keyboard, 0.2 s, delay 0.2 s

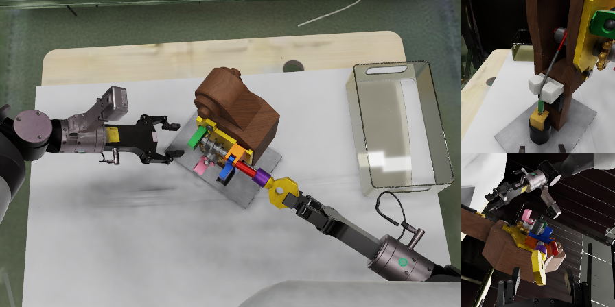R 99 730 175, -83 0 55, -23 -91 -35, 63. L -109 888 329, 86 48 15, 18 -2 -98, 48. Camera 964, 0 95 32, 100 0 0

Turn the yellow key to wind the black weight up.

R> f1 x39 L> x1
